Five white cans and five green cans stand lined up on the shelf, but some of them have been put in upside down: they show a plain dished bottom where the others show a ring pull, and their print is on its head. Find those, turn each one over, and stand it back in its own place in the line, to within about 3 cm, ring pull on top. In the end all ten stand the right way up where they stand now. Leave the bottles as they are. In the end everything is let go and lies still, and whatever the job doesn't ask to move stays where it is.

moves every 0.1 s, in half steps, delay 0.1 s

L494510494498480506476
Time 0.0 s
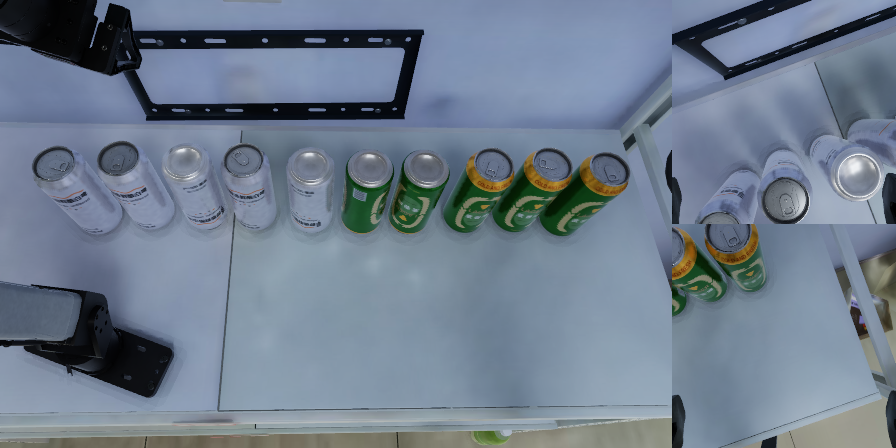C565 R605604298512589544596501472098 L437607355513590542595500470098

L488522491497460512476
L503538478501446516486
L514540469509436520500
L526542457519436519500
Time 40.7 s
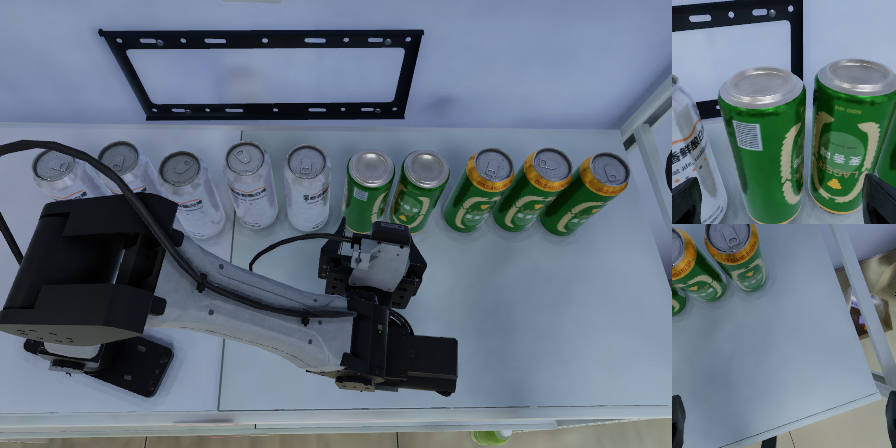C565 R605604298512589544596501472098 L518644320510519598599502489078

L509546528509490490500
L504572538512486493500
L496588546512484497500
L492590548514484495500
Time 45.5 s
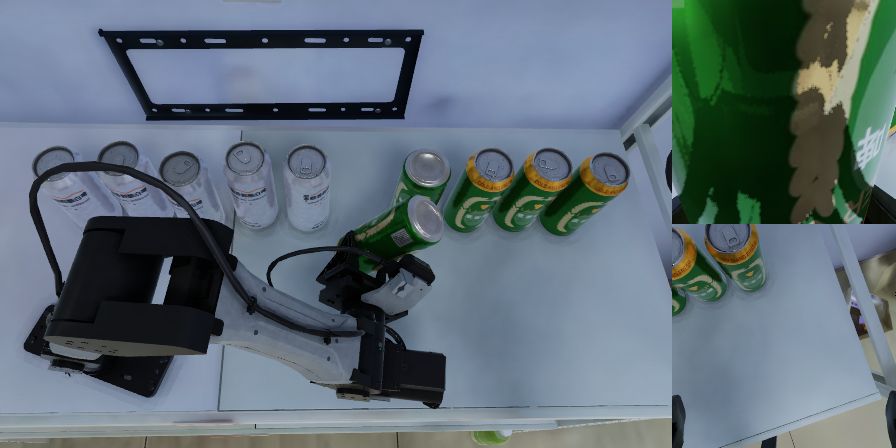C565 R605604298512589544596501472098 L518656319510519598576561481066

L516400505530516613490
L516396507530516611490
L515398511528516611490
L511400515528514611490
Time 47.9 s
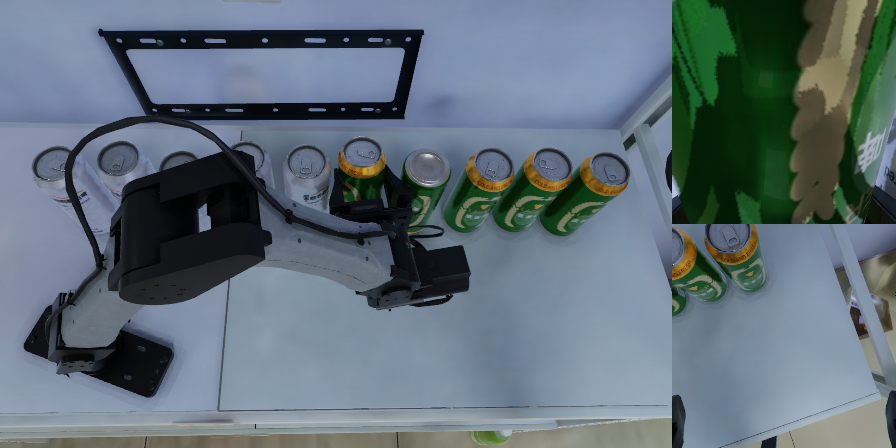C565 R605604298512589544596501472098 L516652346485505599401501485067

L496518500502500508490
L498524500500500508490
L500516498498502506490
L502510494498502502490
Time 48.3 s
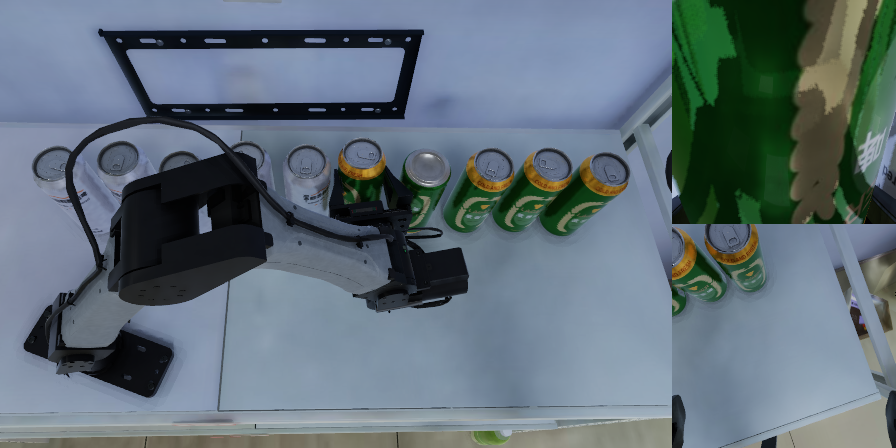C565 R605604298512589544596501472098 L516652345485503599401500485067

L502510494
L500510498
L500510498
L500510498
L500510498
L500510498
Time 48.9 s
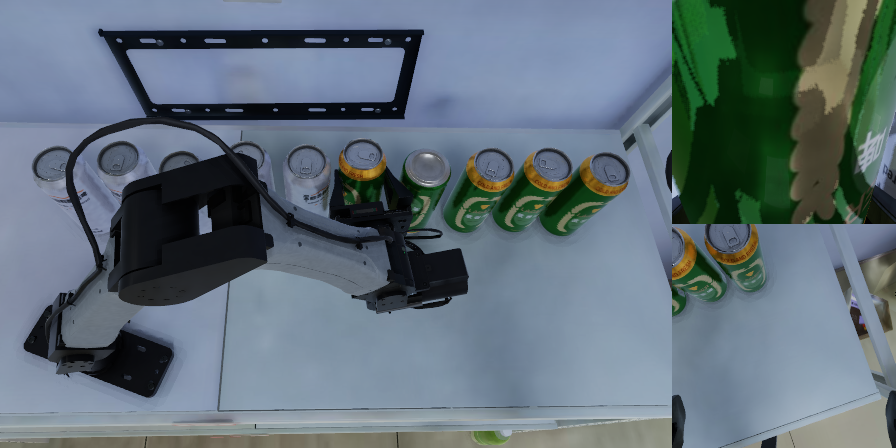C565 R605604298512589544596501472098 L517652345485502599401500485067

L500510498
L500510498
L500510498
L500510498494502504490
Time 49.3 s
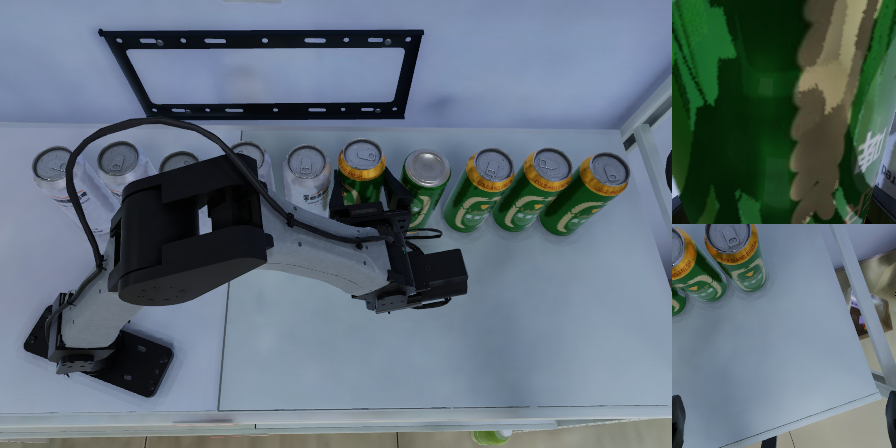C565 R605604298512589544596501472098 L516652345485502599401501485067

L502510498494502504490
L500510498
L500510498
L500510498
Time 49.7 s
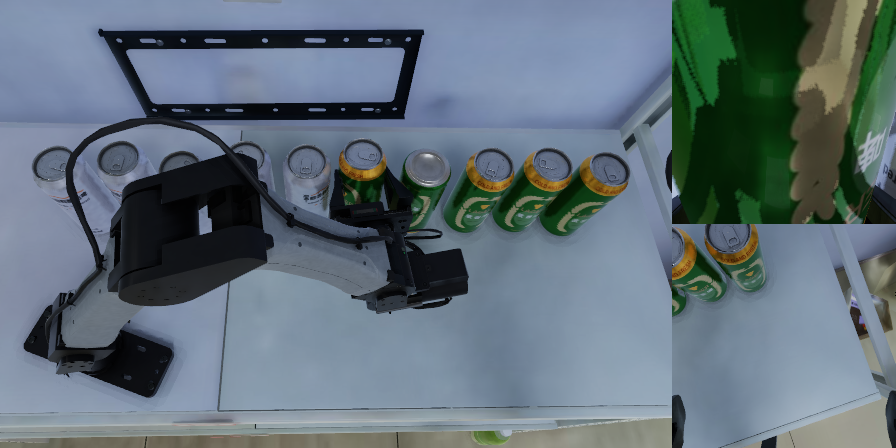C565 R605604298512589544596501472098 L517652345485502599401500485067

L498510500
L498510500
L498510500494500500490
L498510498494502500490
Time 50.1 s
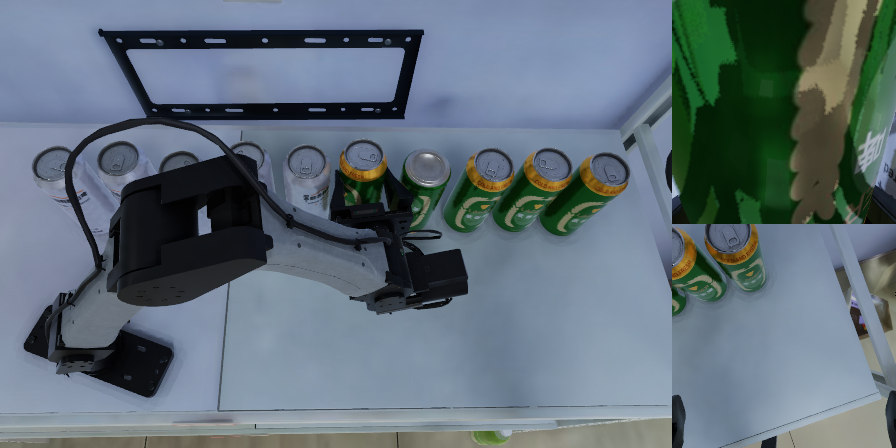C565 R605604298512589544596501472098 L517652345485501599401499485067

L498510498494502500490
L498504500494500500515
L498498500494500500515
L498498500494500500514
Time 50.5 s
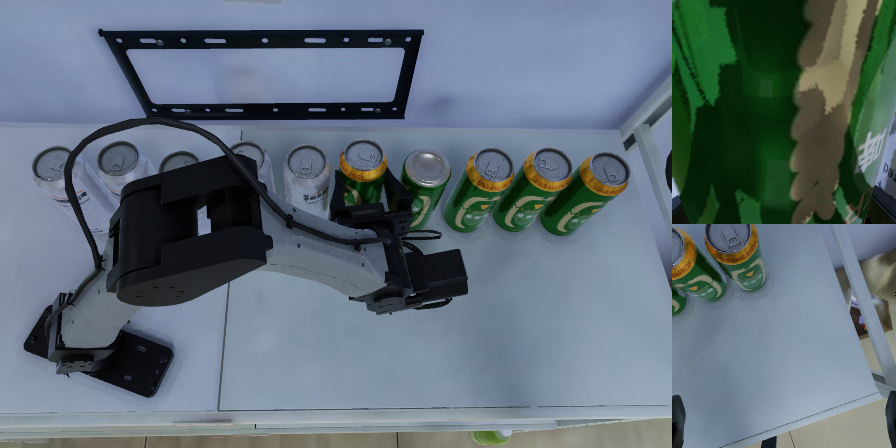C565 R605604298512589544596501472098 L517653345486502599401499486073

L500494500
L505496490500504494500
L509498480504506492500
L509496443493518488500
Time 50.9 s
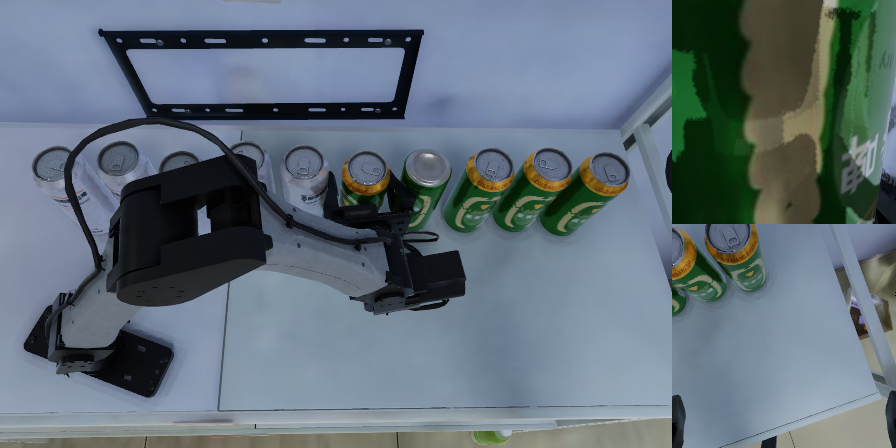C565 R605604298512589544596501472098 L516653345486503599401497486080

L507492410483528487500
L517474405485526447500
L530456420487516403500
L532472450492500378500
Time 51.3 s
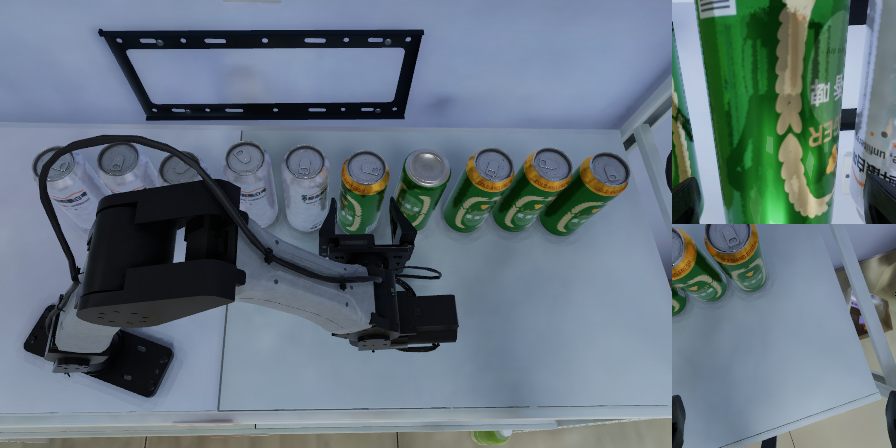C565 R605604298512589544596501472098 L518653331500510600400506499080

L532490468492492372500
L533498480493488368500
L529512485493486370500
L531514482491486370500
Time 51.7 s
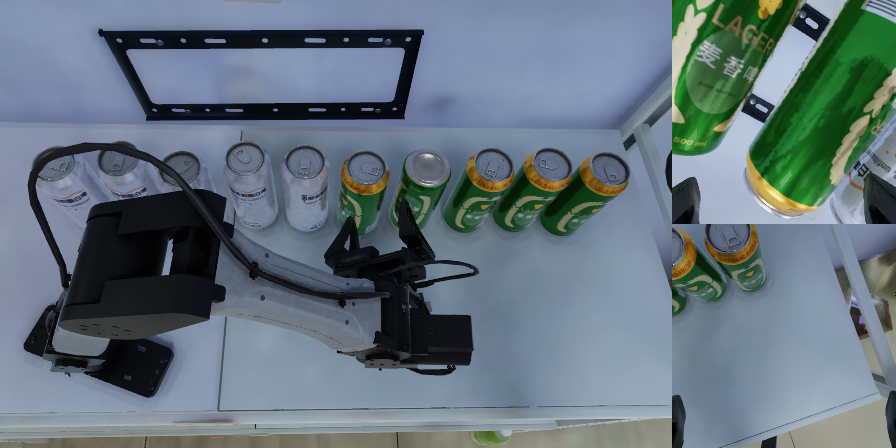C565 R605604298512589544596501472098 L523649327504512599421561496080

L537504484491486364500
L537494486491484360500
L537492488491482360500
L537496488491482360500
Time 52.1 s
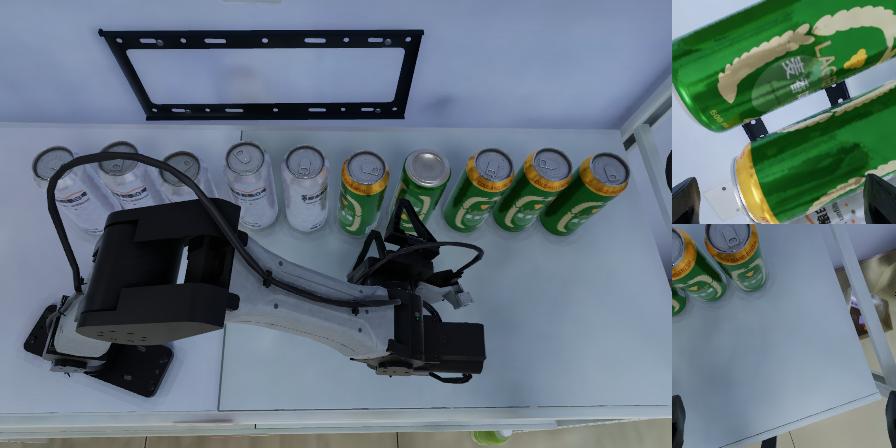C565 R605604298512589544596501472098 L527648325504513599472595489080

L535500486491482362500
L533500486489482364500
L533498486489482364500
L533496488489482362500
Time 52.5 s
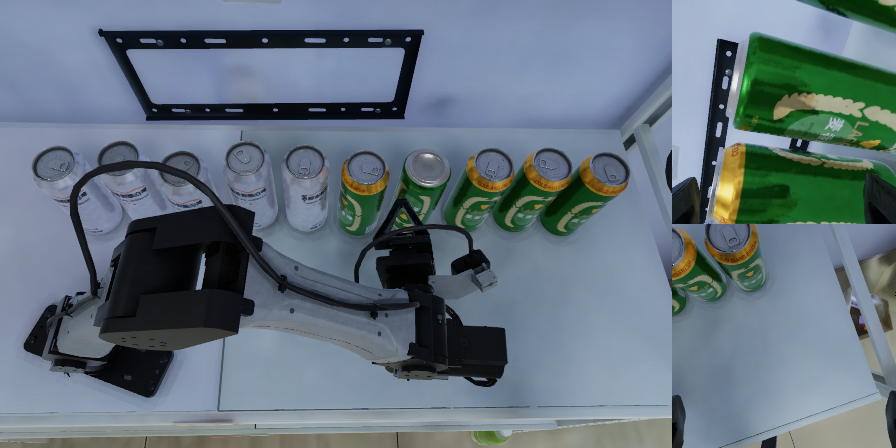C565 R605604298512589544596501472098 L531646324504515599536592485080

L533498488489482364500
L533498488489482366500
L533496486489482370500
L531496486490486388500
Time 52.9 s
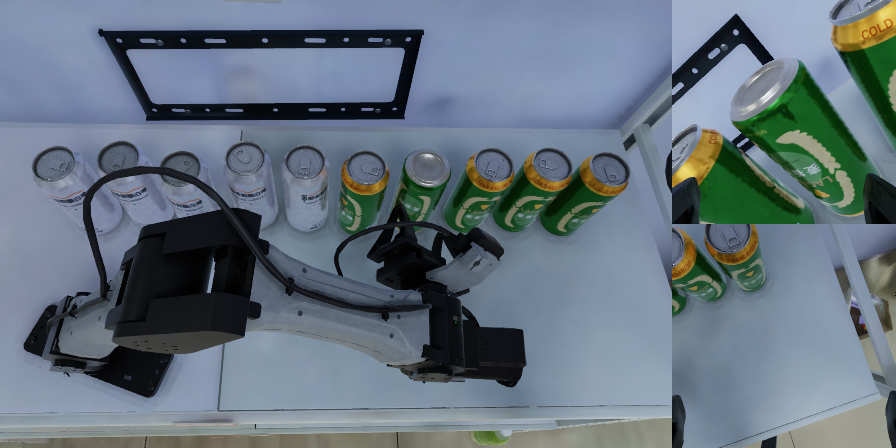C565 R605604298512589544596501472098 L535644323505517598585551487080

L527496489491488406500
L520500491493492434500
L520500493496494454500
L514504493497498476500
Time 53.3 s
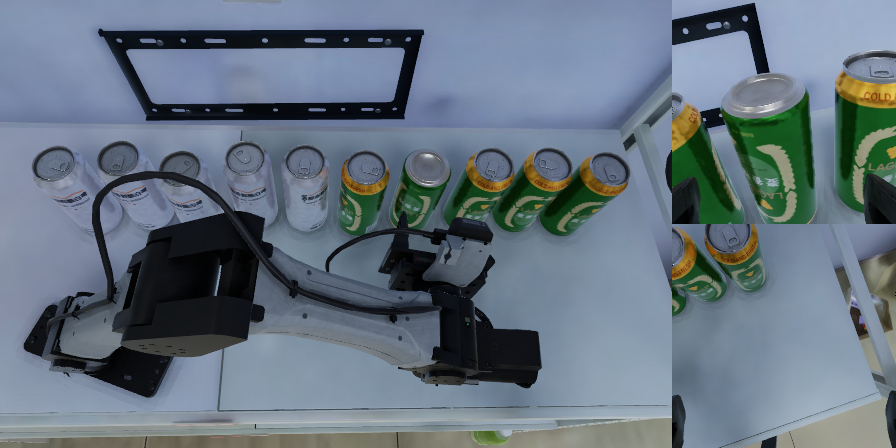C565 R605604298512589544596501472098 L538643322506518598599510492080

L512508493499500490500
L506502498502500496500
L504496502506498496500
L504496502506498496500
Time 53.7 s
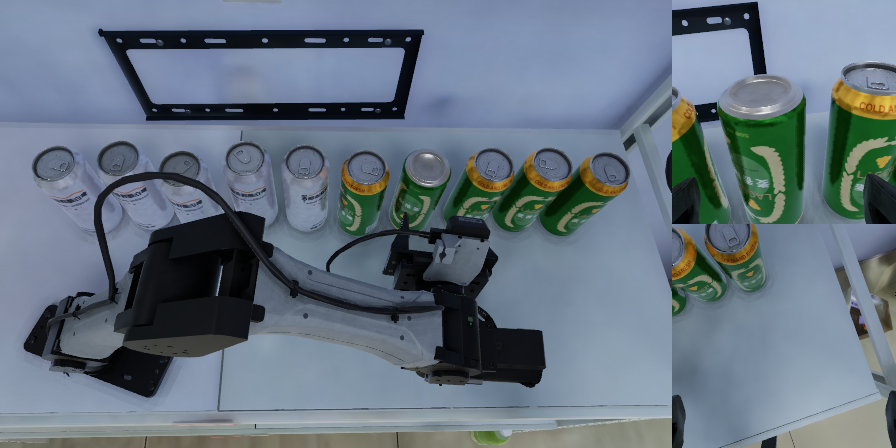C565 R605604298512589544596501472098 L538643322507518598600503493080

L504498502506498496500
L504498502506500498500
L504496502506500498500
L502498502506500498500
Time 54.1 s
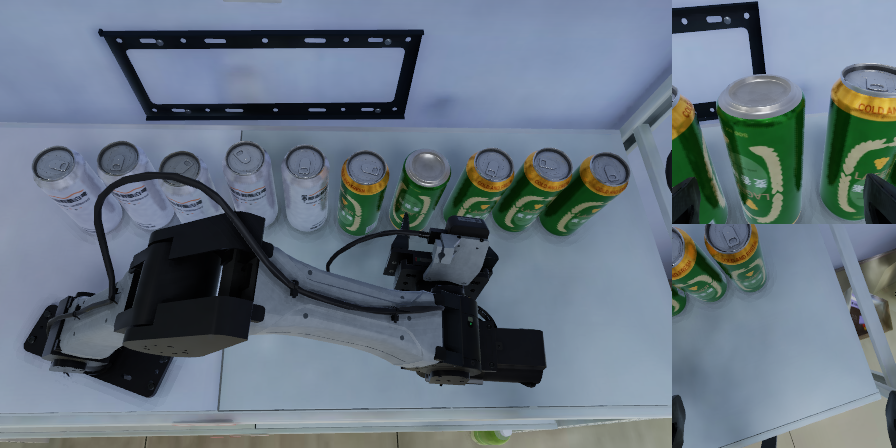C565 R605604298512589544596501472098 L539643322507518598600502493080

L500494502506498500500
L500492500506498500500
L500490500506498500500
L502492502506498498500
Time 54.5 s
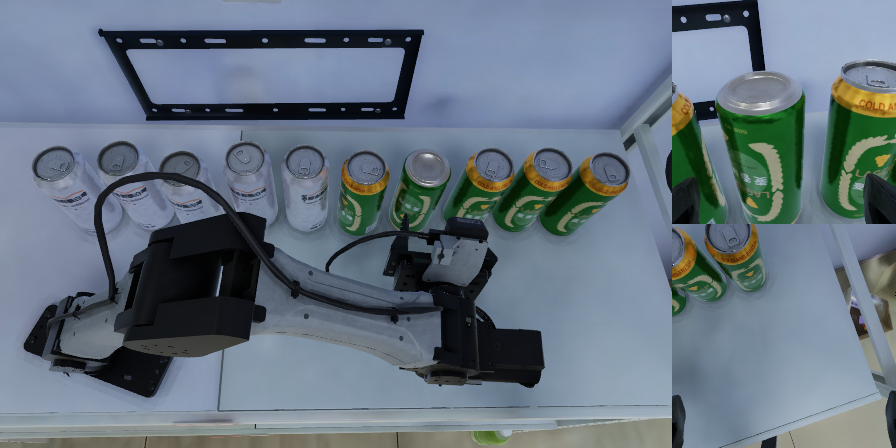C565 R605604298512589544596501472098 L538643322507518598600502493080

L502494502506498500500
L504494502506500500500
L504494502506500500500
L504494502506500498500
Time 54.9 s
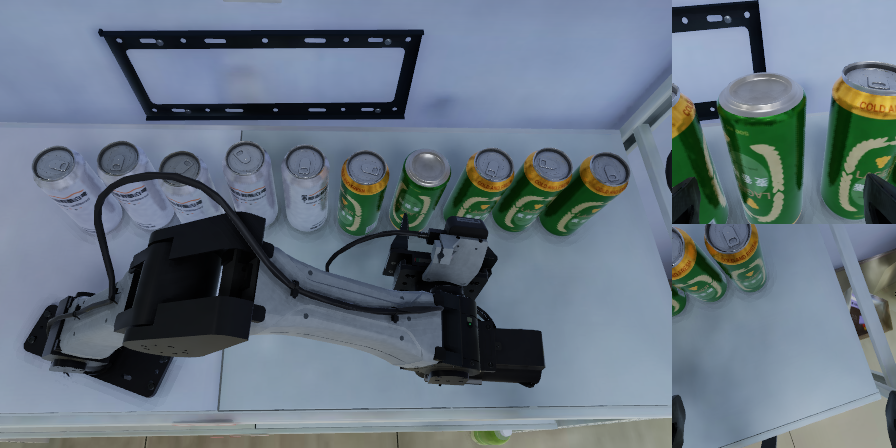C565 R605604298512589544596501472098 L538643322507518598600502493080

L500494500506498500500
L500494500506498500500
L500492502506498500500
L502494502506498500500
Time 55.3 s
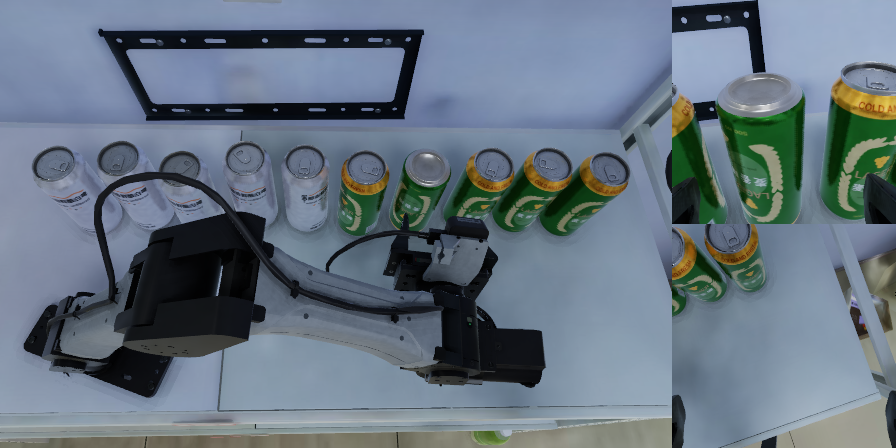C565 R605604298512589544596501472098 L538643322507518598600502493080

L502496502506500500500
L502494502506500500500
L504516508508498496500
L507534516508494494500
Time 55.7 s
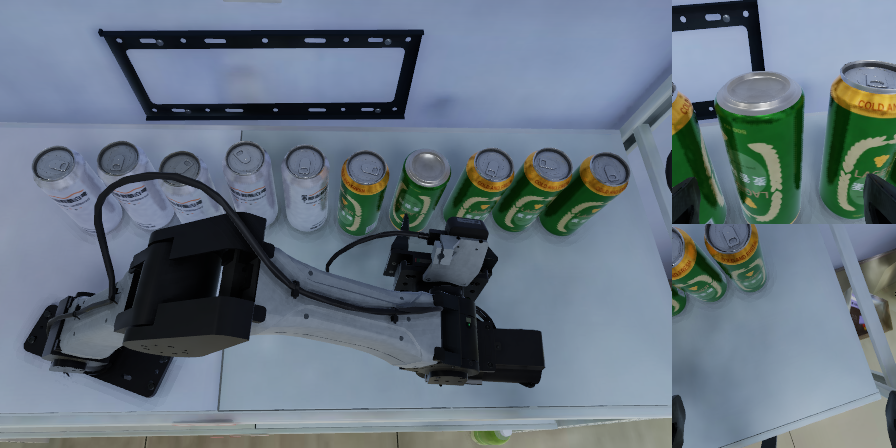C565 R605604298512589544596501472098 L539644322507518598600501493080

L503560526510492494500
L502582534510490495500
L494596544512486495500
L490600547512486497500
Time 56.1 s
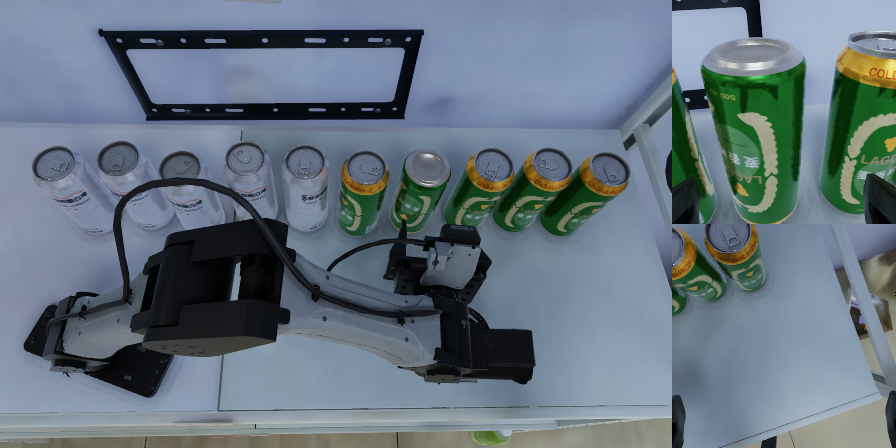C565 R605604298512589544596501472098 L539653325505517598600500495080

L491578557516484495500
L493554564520480493500
L494528570522478493500
L494516570522478497500
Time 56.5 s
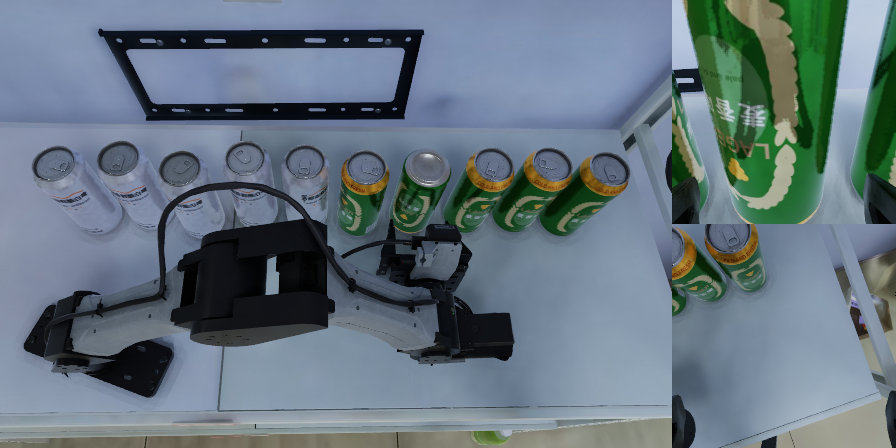C565 R605604298512589544596501472098 L537666333497513599600500503080

L491506557518484501500
L490502543512488505500
L493500526510492505500
L499500518508494506500
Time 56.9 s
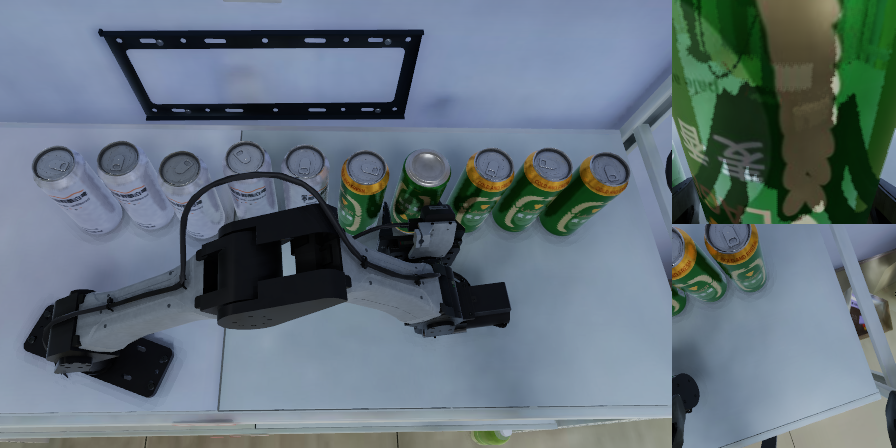C565 R605604298512589544596501472098 L536668342488509599599500512080

L501500510508496506500
L500502506506496504500
L500500502504498504500
L500500498502500502500
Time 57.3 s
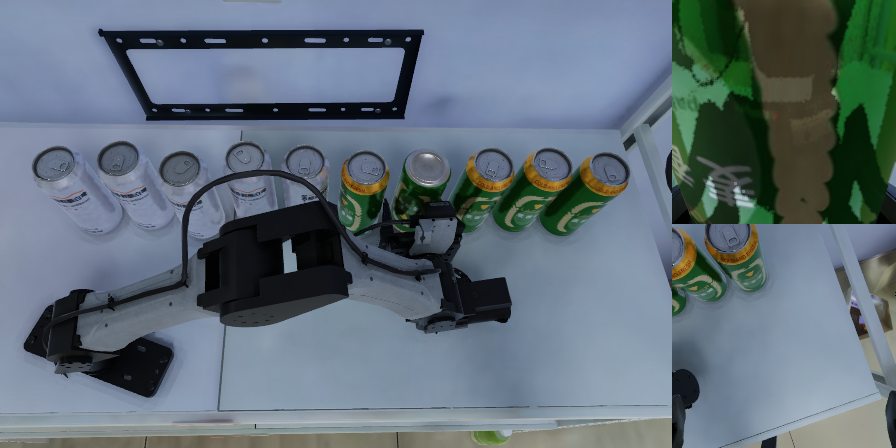C565 R605604298512589544596501472098 L536668343488508599599501512080

hold
hold
hold
hold
L500502500502500500460
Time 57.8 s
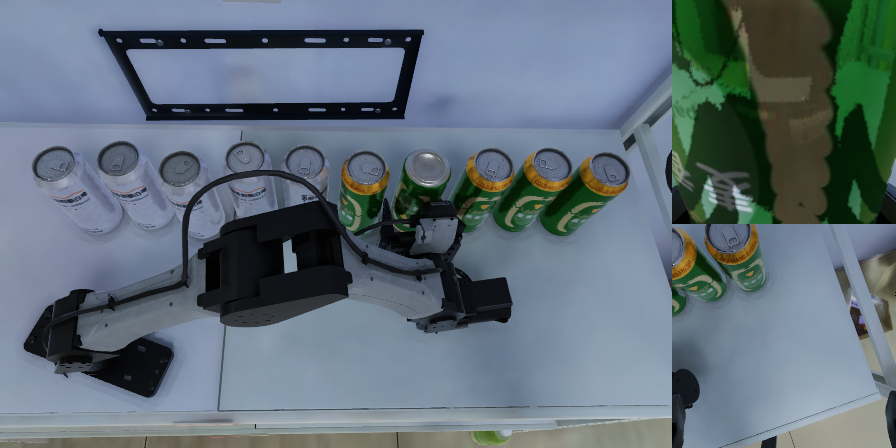C565 R605604298512589544596501472098 L536668343488508599599501512080

L500502500502500500460
L498502500502500502460
L498502500502500502460
L498502500502500502460
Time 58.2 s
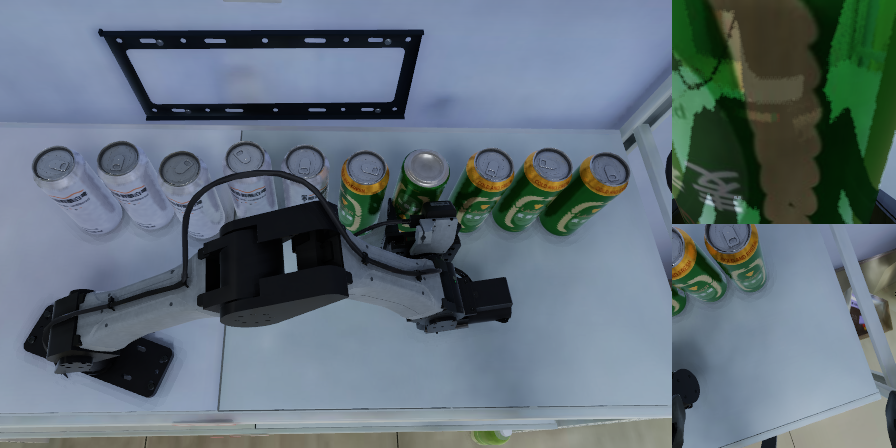C565 R605604298512589544596501472098 L536668343488508599599501512066

hold
hold
L498468500502500500490
L498432498504500500490
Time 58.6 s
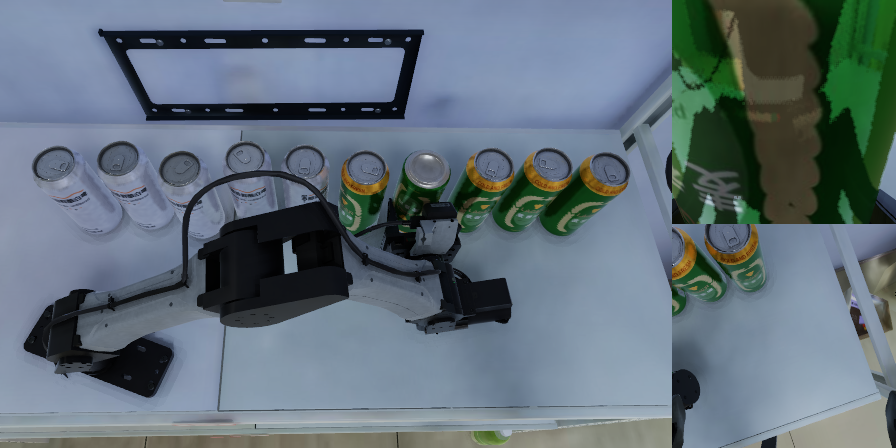C565 R605604298512589544596501472098 L536668343488506599599501512066

L498408470500508504490
L501384442496514506490
L509376409495524524490
L522370383498534536490
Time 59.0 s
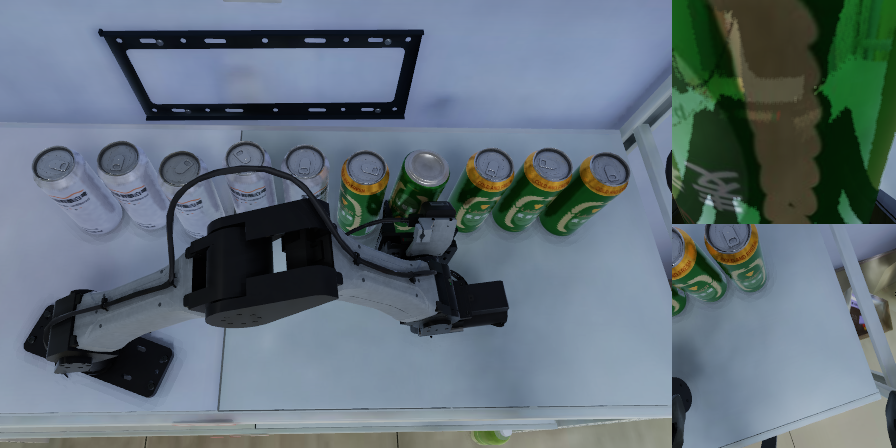C565 R605604298512589544596501472098 L534666339491514599599509508066

L517374401508532574490
L507380434519528607490
L504384470530520623490
L504380492534516624490
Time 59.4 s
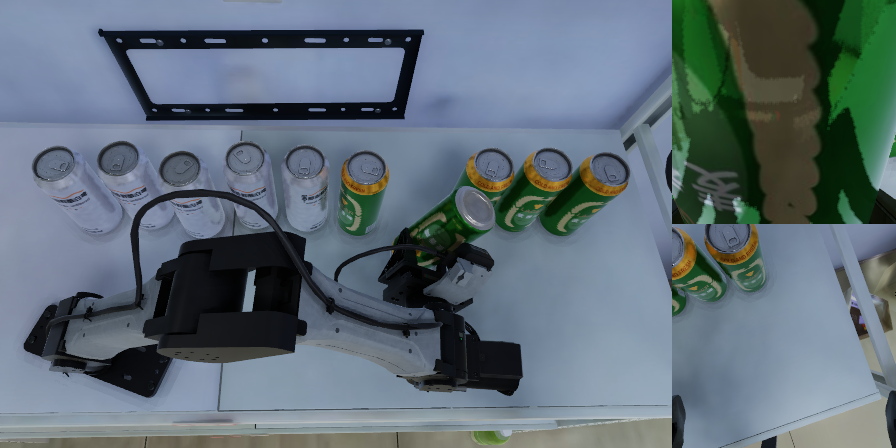C565 R605604298512589544596501472098 L538657322505518598587547487066

L510368497534514618490
L516360495534514614490
L514360501534514614490
L510368503532516617490
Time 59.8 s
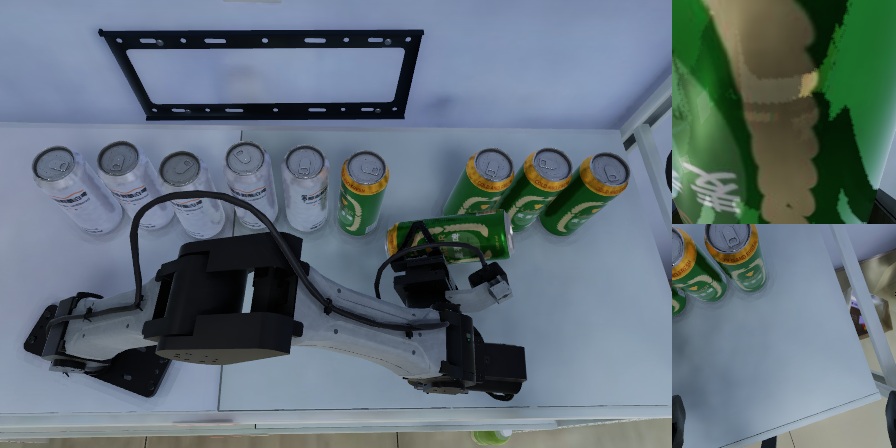C565 R605604298512589544596501472098 L539654321505517599535592483066

L505382510530516621490
L503384514528516621490
L499386522526514621490
L497392526524512619490
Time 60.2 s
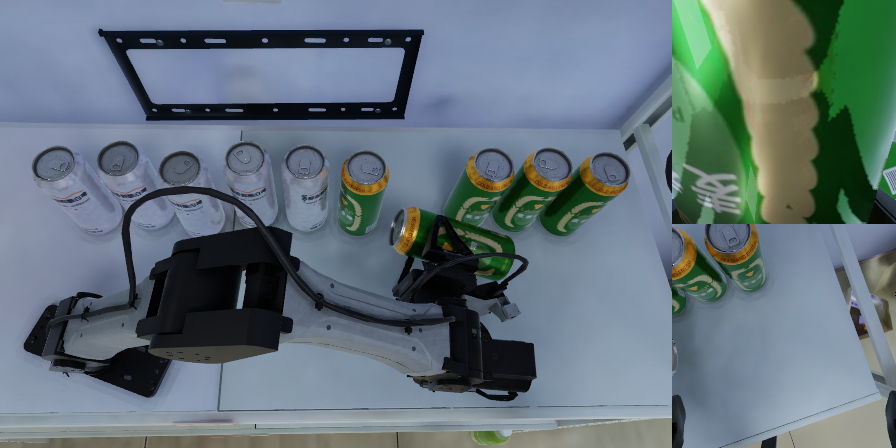C565 R605604298512589544596501472098 L540650321506516599466593487066

L496394532524510619490
L494396534524508621490
L496388536526506617490
L498378538528504615490
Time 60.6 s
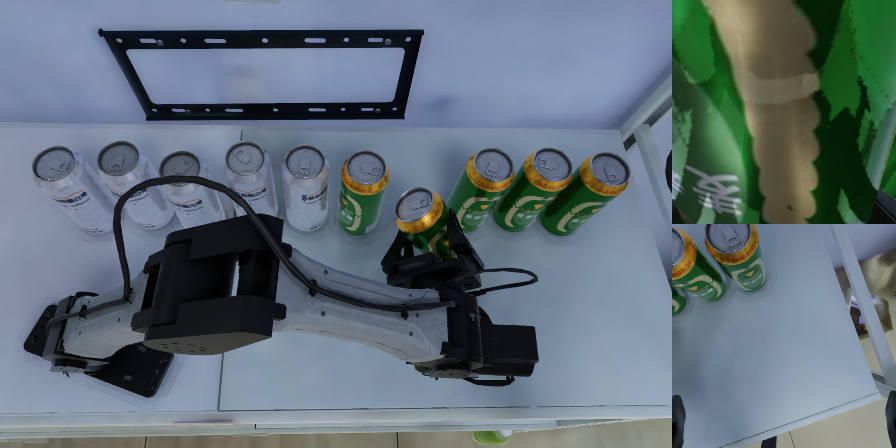C565 R605604298512589544596501472098 L540648325505516599414550496066

L499404554529496599490
L500432572530490587490
L499464598530478545490
L500492616531472510490
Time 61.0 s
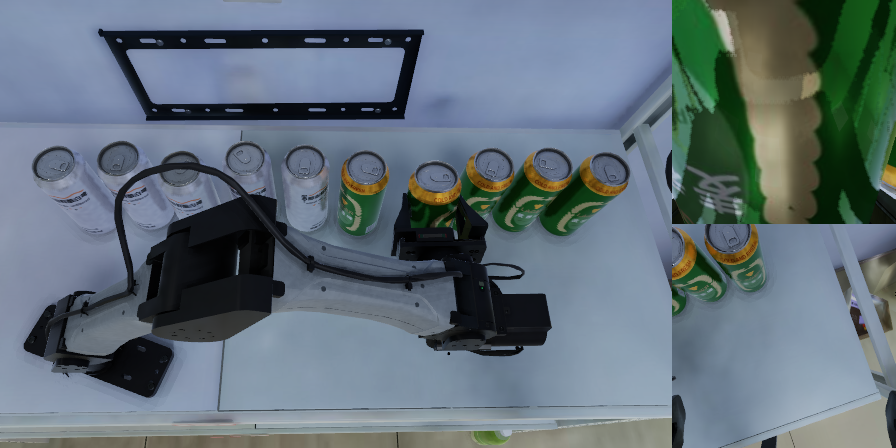C565 R605604298512589544596501472098 L540645332499515599400504499066

L497508594528476495490
L497504564527482489490
L499492526528492493490
L502506506522498499490
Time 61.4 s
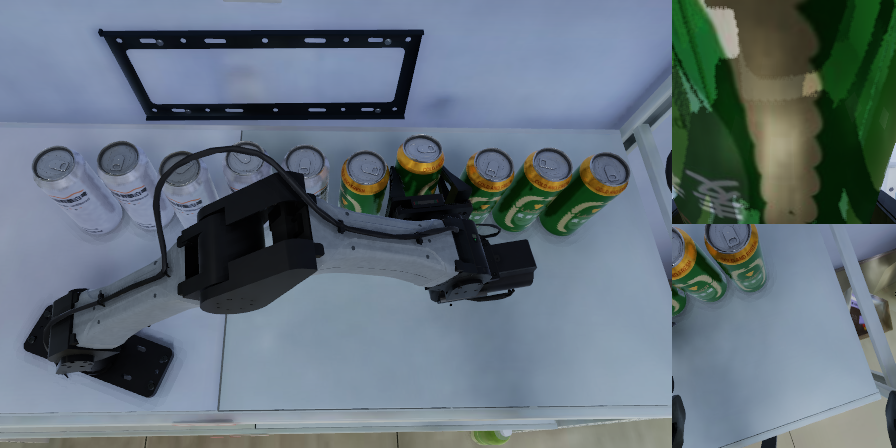C565 R605604298512589544596501472098 L537653348487511598401498487066

L502508500518498501490
L500512500516498503490
L500516500512498505490
L498520500510500505490
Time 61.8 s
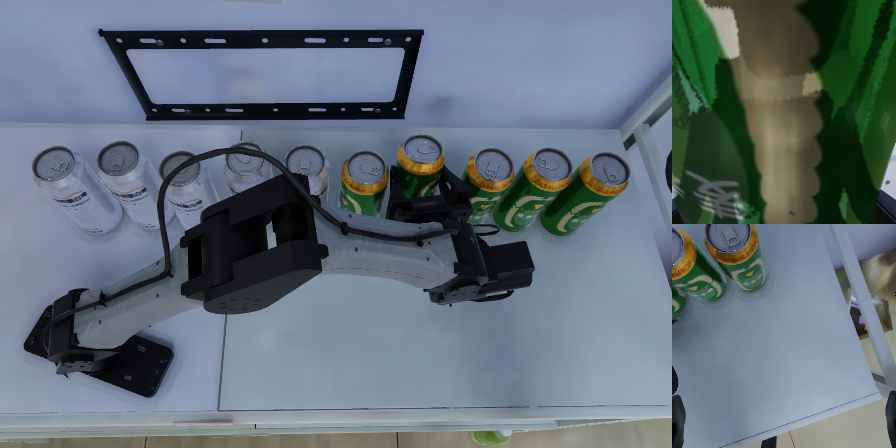C565 R605604298512589544596501472098 L537653348486506599401500486066

L498526500504500506490
L498532500502500506490
L500522496500502504490
L502512494498502500490
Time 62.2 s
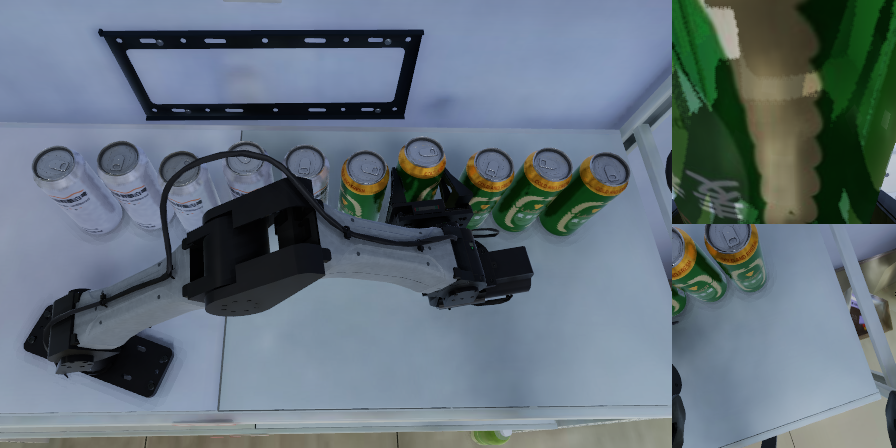C565 R605604298512589544596501472098 L537653347487502599401499487066

L502512496
L502512498494502500490
L500512500492502500490
L500512500492502500490
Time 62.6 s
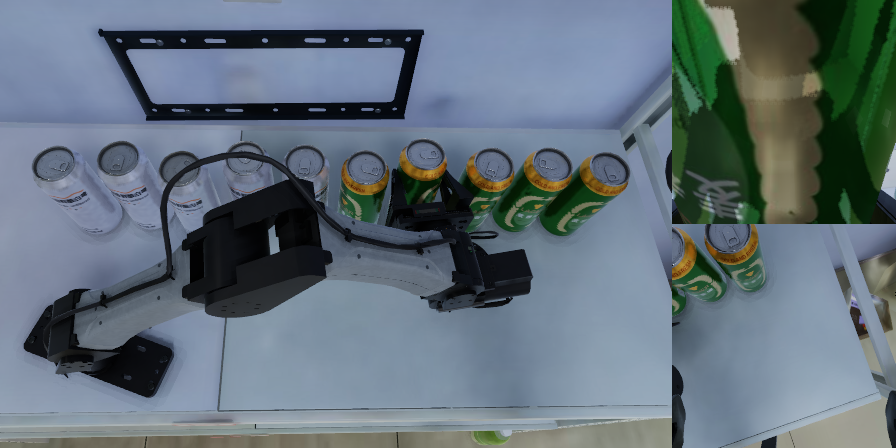C565 R605604298512589544596501472098 L538653347487500599401499487066

L500512500492502498490
L500512500492502498490
L500512500492502498490
L500512500492502500490
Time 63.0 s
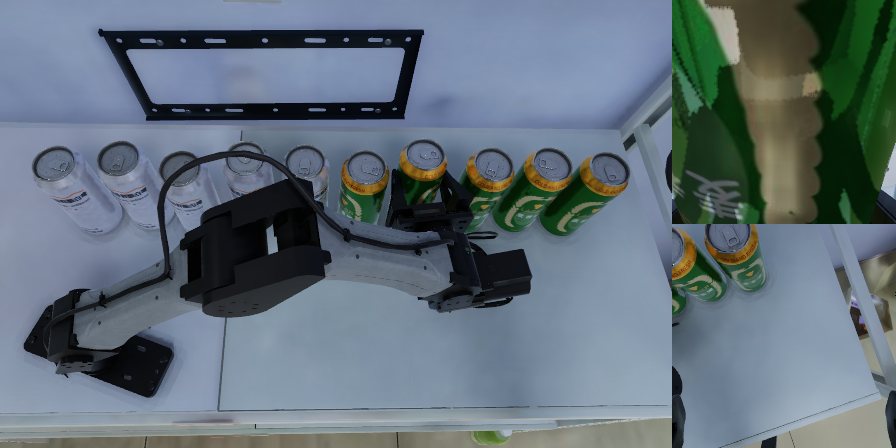C565 R605604298512589544596501472098 L538653346487500599401499487066

L500512500492502500490
L500512500492502500490
L500512500492502498490
L500512500492502498490
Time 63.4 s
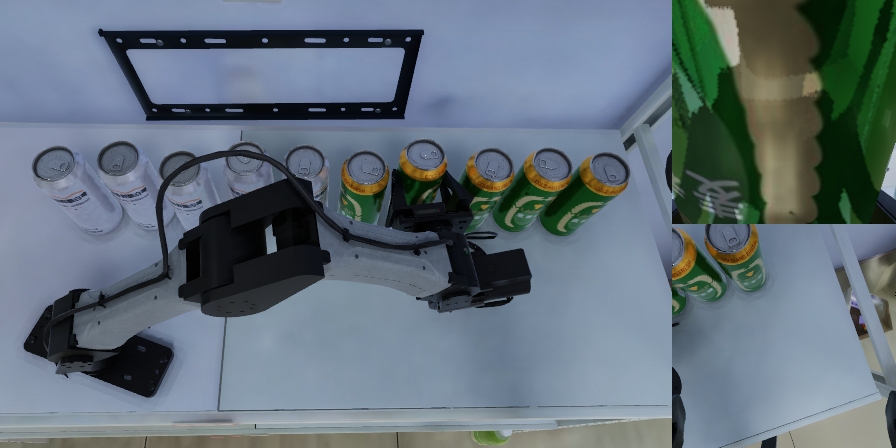C565 R605604298512589544596501472098 L538653346487500599401499487066

L500512500492502498490
L500506500492502498517
L500498500492502498517
L500498500492502498516
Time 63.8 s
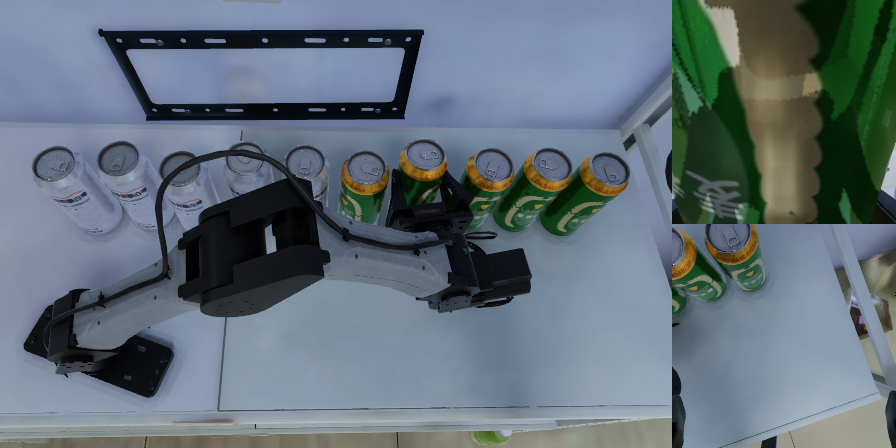C565 R605604298512589544596501472098 L538654346487501599401498487073

L500490500
L503478488502502494500
L505470476505504490500
L505468432490518499500
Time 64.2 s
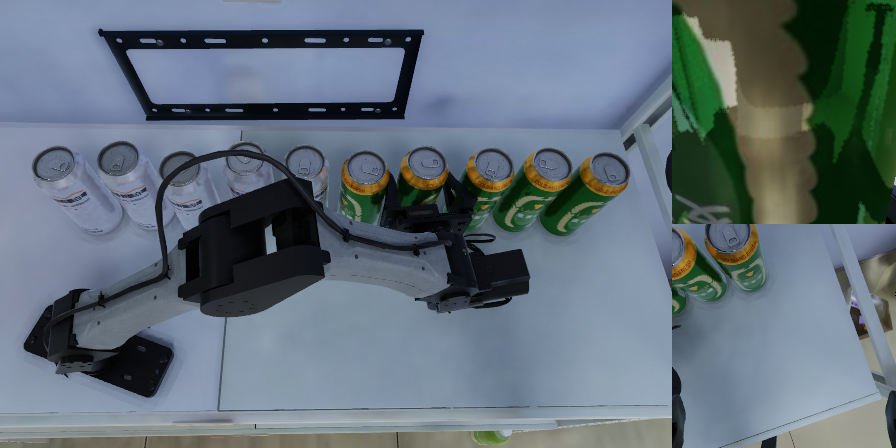C565 R605604298512589544596501472098 L538655346488504599401497488082

L504466388476530505500
L507442369476534505500
L512422375480532501500
L504432418488520497500
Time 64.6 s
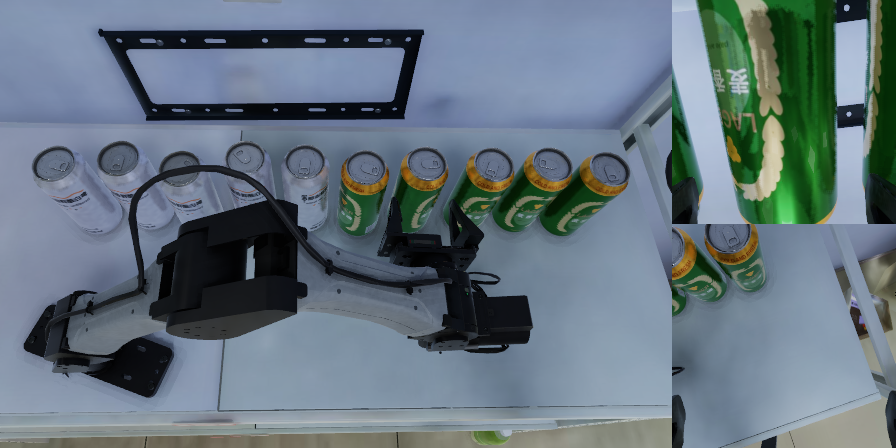C565 R605604298512589544596501472098 L539651330502512599400493503082

L497450450492512496500
L495472482496504496500
L498482494498502494500
L502484504501498488500
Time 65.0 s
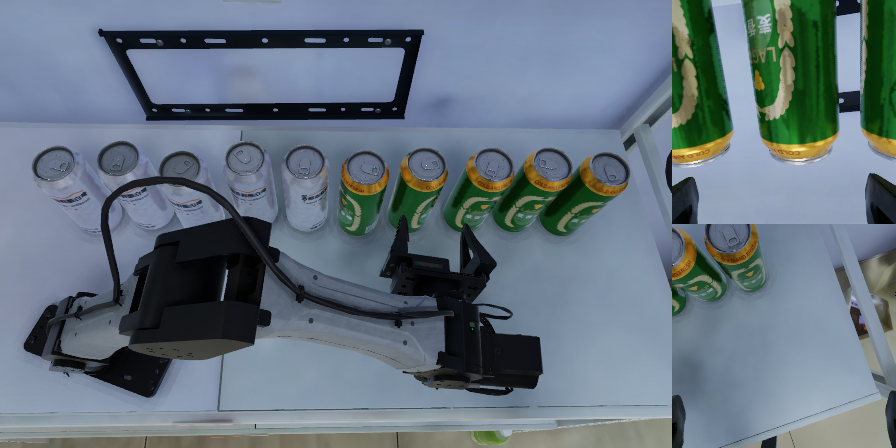C565 R605604298512589544596501472098 L540646321510515598401492511082

L506484510505498484500
L508484508505498484500
L506482504505498488500
L504478504505498490500
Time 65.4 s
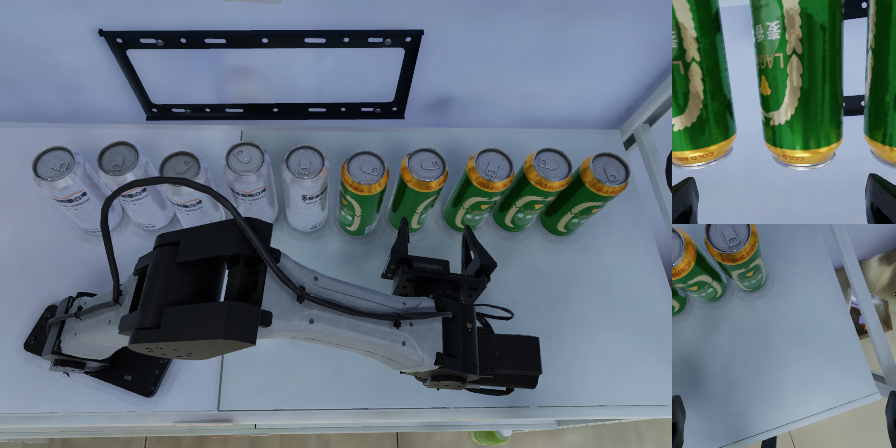C565 R605604298512589544596501472098 L541647321510515598401495511082

L502478504504498492500
L502478504504498492500
L502478504506498492500
L502478504506498492500
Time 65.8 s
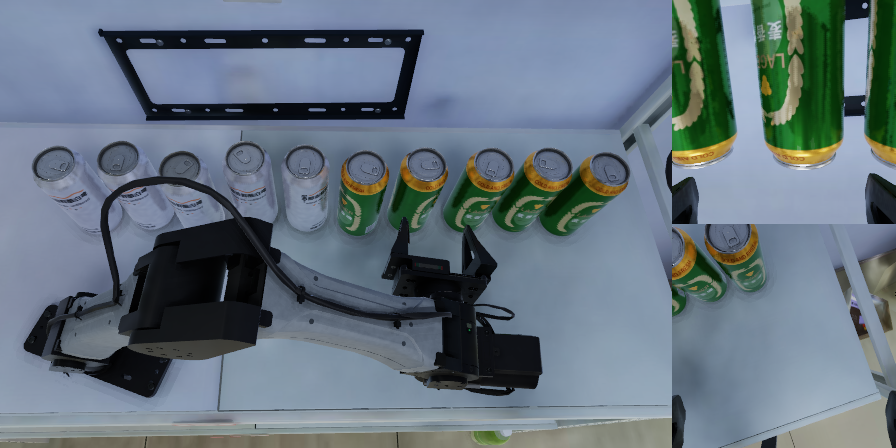C565 R605604298512589544596501472098 L541647321510515598401495511082

L502476504504498492500
L502476504504498492500
L502476504506498492500
L502478504506498492500
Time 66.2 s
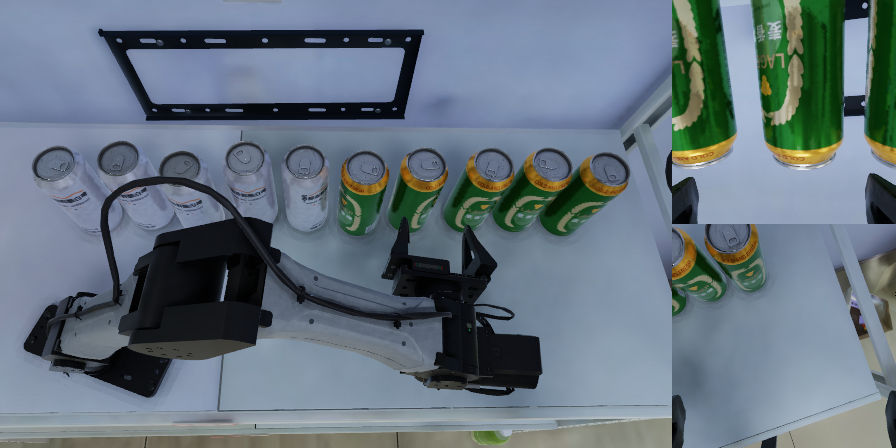C565 R605604298512589544596501472098 L541647321510515598401495511082

L502476504504498492500
L502478504504498492500
L502476504506498492500
L502476504506498492500
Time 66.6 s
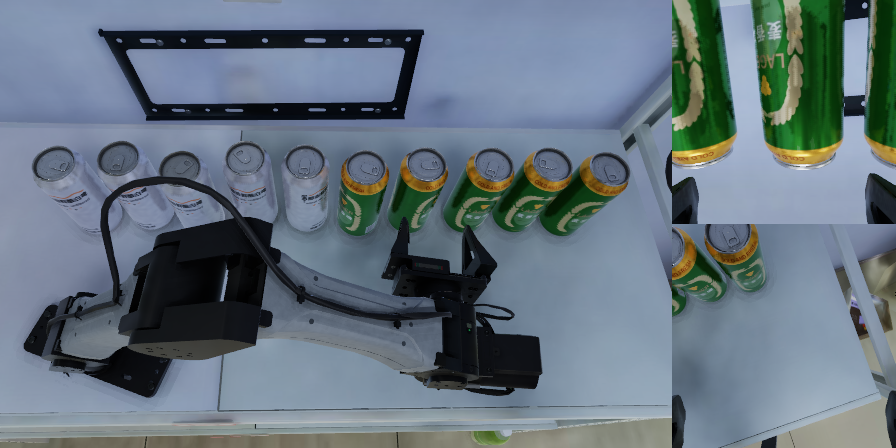C565 R605604298512589544596501472098 L541647321510515598401495511082

L502476504504498492500
L502478504504498492500
L502478504506498492500
L502478504506498492500
L502478504506498492500
L502476504504498492500
L502478504504498492500
L502478502504498492500
done
